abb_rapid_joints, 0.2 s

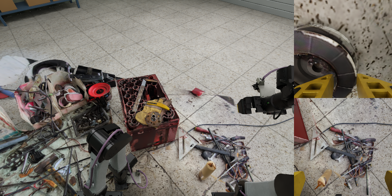R joints -13 78 98 -82 -7 -12, 283 -355 489, 48 1 -88, 1 -100 0, 94. L joints -39 115 14 10 -1 42, 106 228 47, -2 3 -100, -99 -16 1, 26. Camera -128 74 1007, 67 2 -74, 1 -100 -2
T_ROB_R: MoveAbsJ [-13.3,77.9,98.4,-82.3,-6.7,-11.7], vmax, fine, tool0;
T_ROB_R: g_MoveTo 94.4;
T_ROB_L: MoveAbsJ [-38.6,115.3,13.7,9.7,-0.7,42.4], vmax, fine, tool0;
T_ROB_L: g_MoveTo 26.1;

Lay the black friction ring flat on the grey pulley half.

T_ROB_L: MoveAbsJ [-39.2,118.6,12.9,15.0,-0.5,40.9], vmax, fine, tool0;
T_ROB_L: g_MoveTo 0.0;
